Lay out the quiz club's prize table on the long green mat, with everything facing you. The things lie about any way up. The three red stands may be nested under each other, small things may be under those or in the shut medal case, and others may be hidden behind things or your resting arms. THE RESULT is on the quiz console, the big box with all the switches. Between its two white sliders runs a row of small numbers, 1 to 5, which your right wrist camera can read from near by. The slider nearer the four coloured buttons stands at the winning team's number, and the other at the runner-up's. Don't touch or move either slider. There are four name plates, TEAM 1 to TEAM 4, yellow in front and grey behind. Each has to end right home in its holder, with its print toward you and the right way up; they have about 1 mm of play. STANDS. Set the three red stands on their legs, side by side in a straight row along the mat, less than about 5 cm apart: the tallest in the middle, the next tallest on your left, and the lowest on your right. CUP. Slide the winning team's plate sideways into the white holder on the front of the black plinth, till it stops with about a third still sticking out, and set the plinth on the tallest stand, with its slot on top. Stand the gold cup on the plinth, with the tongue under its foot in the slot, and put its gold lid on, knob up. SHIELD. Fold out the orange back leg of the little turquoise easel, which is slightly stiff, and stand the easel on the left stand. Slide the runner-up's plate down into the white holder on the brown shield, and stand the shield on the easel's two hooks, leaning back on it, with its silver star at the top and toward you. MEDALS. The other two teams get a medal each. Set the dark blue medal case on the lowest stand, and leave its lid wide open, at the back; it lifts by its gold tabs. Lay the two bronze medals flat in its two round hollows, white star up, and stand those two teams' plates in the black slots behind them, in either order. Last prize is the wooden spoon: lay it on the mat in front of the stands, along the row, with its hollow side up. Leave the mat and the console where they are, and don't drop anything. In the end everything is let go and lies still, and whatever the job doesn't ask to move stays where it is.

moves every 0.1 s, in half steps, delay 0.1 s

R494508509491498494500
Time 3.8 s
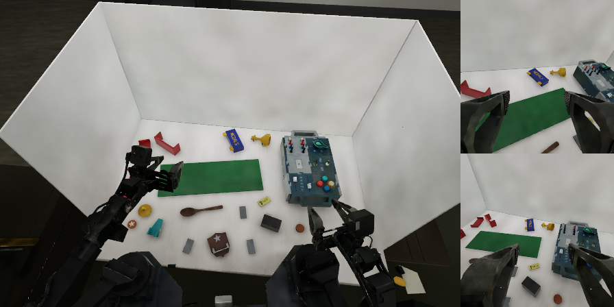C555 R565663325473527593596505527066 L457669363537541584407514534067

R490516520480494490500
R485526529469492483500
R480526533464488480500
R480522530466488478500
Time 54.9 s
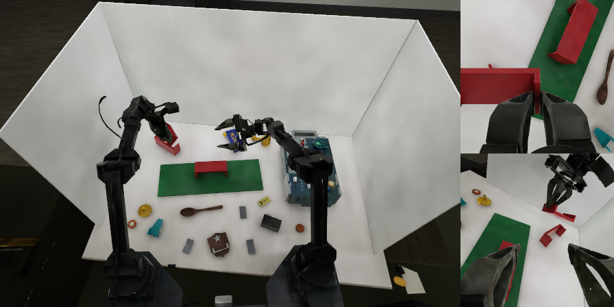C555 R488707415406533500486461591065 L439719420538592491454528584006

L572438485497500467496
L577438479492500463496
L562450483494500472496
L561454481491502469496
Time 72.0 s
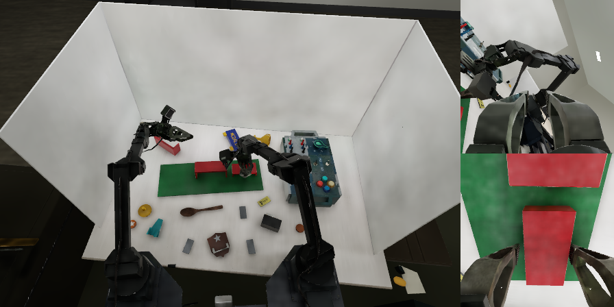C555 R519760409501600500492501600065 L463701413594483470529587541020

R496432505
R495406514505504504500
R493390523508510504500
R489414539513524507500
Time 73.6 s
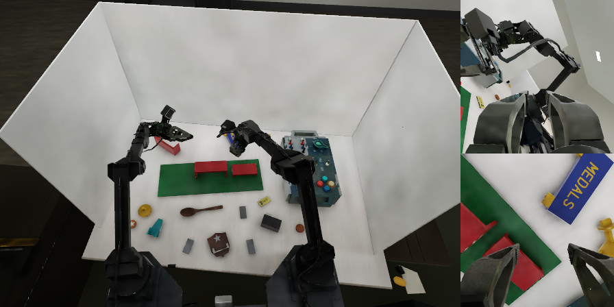C555 R514744428492597521562488578065 L463701413594483470529587541020

R493492553513540517500
R494492558513540517500
R494492558512540519500
R497496558513540520500
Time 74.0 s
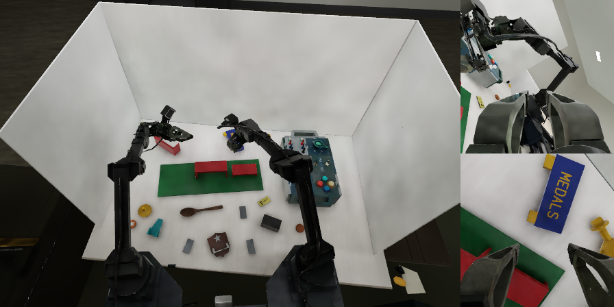C555 R512745435489595529580492559065 L463701413594483470529587541020

R495498559513540520500
R496508554509528516500
R497514542507516510500
R496516534505510506500
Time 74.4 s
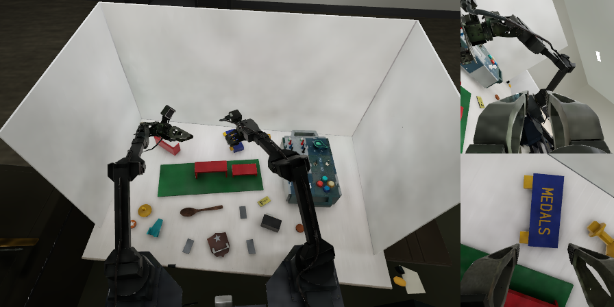C555 R511748442487593535591497542065 L463701413594483470529587541020

R496508531506508505500
R498504527506506505500
R499500526506506505500
R499498526505506504500
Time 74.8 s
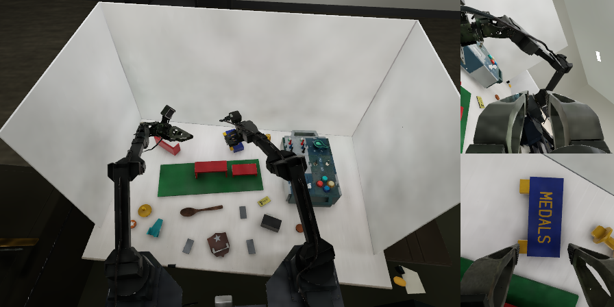C555 R510752445486592536592499539065 L463701413594483470529587541020

R499498526505506504500
R500502523505506504500
R500496520505504504500
R501490517505504504500
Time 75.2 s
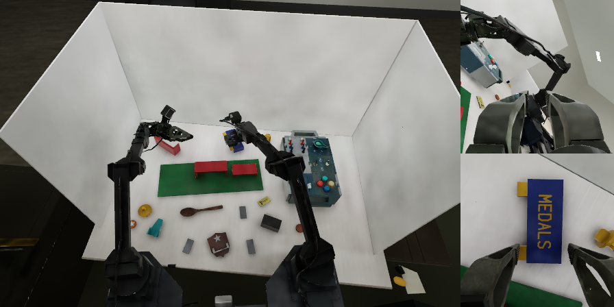C555 R510754446486592537593499537065 L463701413594483470529587541020

R503486518
R501482517505502504500
R505486516
R502484516
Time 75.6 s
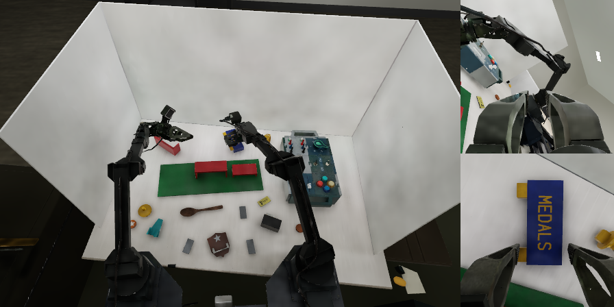C555 R510754447486592537593500536065 L463701413594483470529587541020

R503488513
R500492507
R500496503
hold
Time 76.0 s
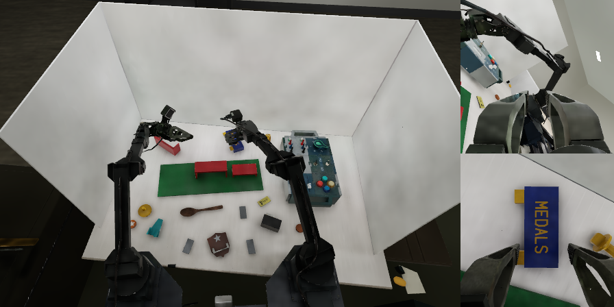C555 R510753448485591539593500536065 L463701413594483470529587541020

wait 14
R494516505
R491528512
R489532509
R492530506
R494528505
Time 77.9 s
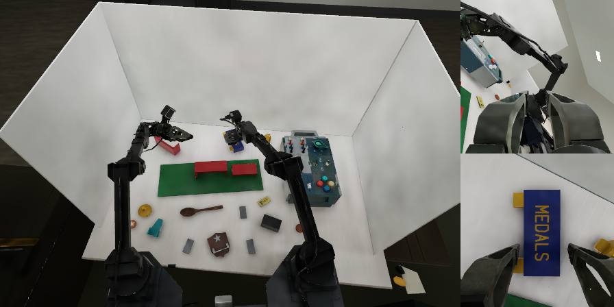C555 R509756451485591539593500536065 L463701413594483470529587541020

R495526504
R495520504
R497516500
R497516500
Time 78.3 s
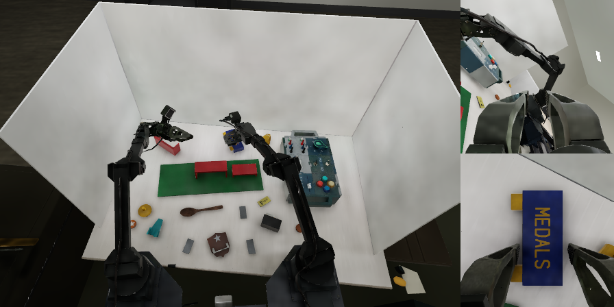C555 R509759452485591540593500536065 L463701413594483470529587541020

R497518502
R495520504
R497516500
R498512497
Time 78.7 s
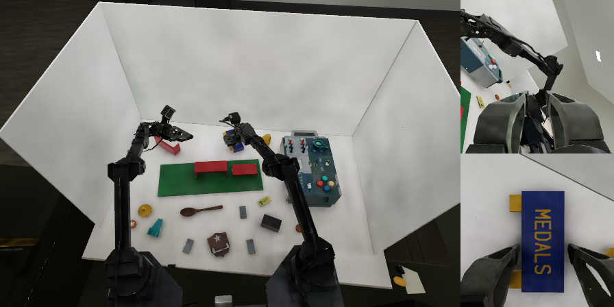C555 R508761453485591540593500536065 L463701413594483470529587541020

R498506497
R496506495
R499506496
R499504496
R500504497
hold
R498504497
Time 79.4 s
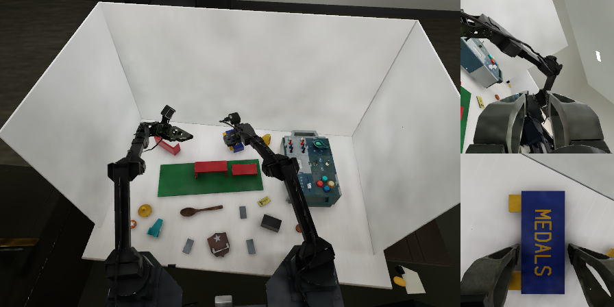C555 R508762453485591539593500536065 L463701413594483470529587541020

hold
hold
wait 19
R500498500499500498460
R500498500499500498460
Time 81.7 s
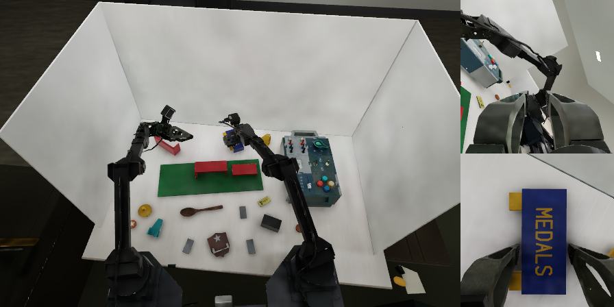C555 R508762453485591539593500536060 L463701413594483470529587541020

R500500500500500500460
R500500500502498499460
R502500499500500500460
R500484497
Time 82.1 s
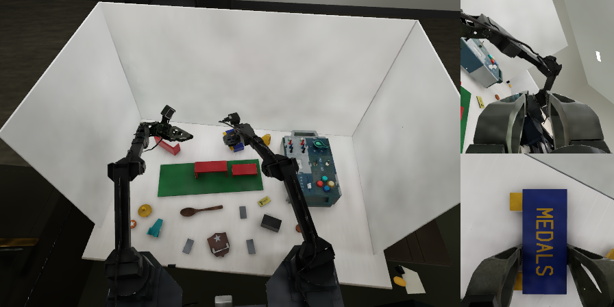C555 R508762453485591539593500536054 L463701413594483470529587541020

R499466498
R502438493499494498490
R506410491498488497490
R509410483499476496490
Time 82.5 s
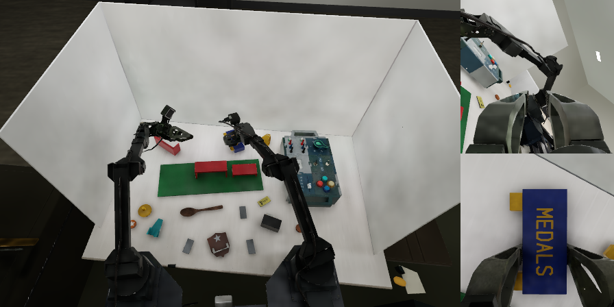C555 R509760451486592536593499538054 L463701413594483470529587541020

R518428471496466495490
R524448462494462495490
R527458459494460495490
R530462460493460498490
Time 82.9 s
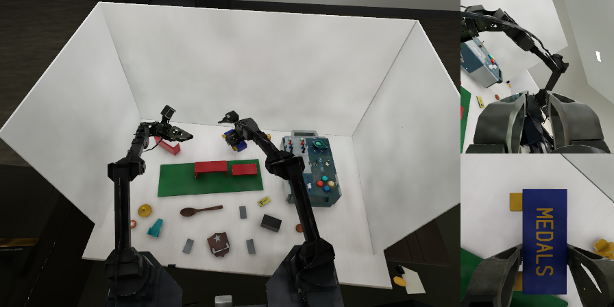C555 R510753445483594529582497558054 L463701413594483470529587541020

R524462456494460499490
R523464455496460501490
R520462454497460502490
R518464451496458505490
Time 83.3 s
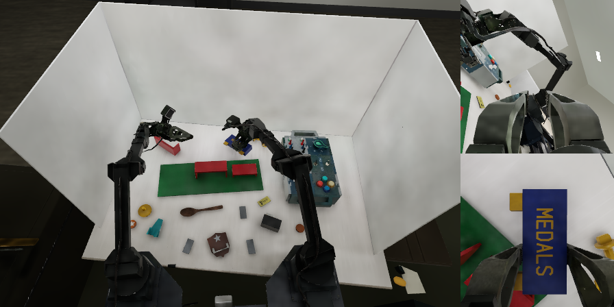C555 R514750436478596519563499578054 L463701413594483470529587541020

R521466449496460505490
R520468447498460507490
R520470447499460508490
R519470445499460511490
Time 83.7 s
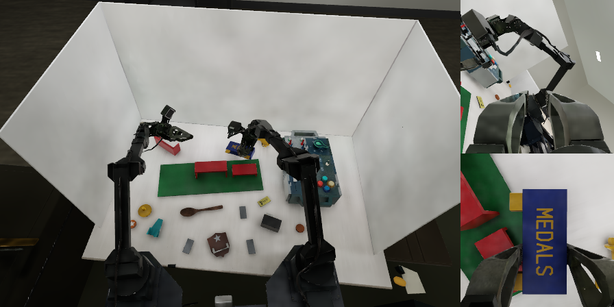C555 R517748427472596510539501592054 L463701413594483470529587541020

R517474444499460511490
R516476442500462513490
R515478443501462514490
R513492442504462515490
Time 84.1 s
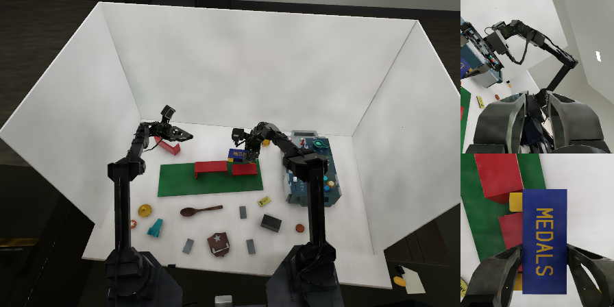C555 R519745418465594502512502599054 L463701413594483470529587541020

R512506443504466515490
R508506461501478512490
R504512479500492507490
R503516490
